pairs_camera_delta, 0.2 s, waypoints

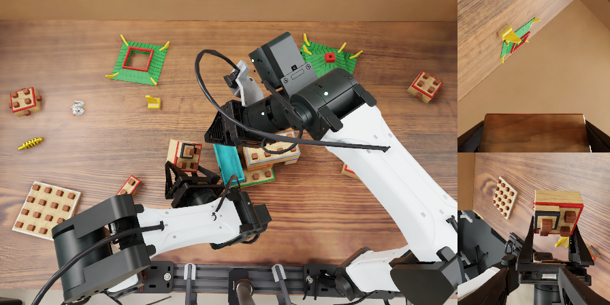R -19 -26 603, -70 26 66, 69 4 72, 33. L -101 33 720, -50 -67 55, -70 -7 -71, 63. Camera 837, -1 -36 -93

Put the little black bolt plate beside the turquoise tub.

R: position x=-6 y=+7 z=+26 rotation rx=-3.0 ry=+2.1 rz=-0.2 | L: position x=+1 y=+0 z=-1 rotation rx=+0.2 ry=+0.3 rz=+0.0 grip=-41
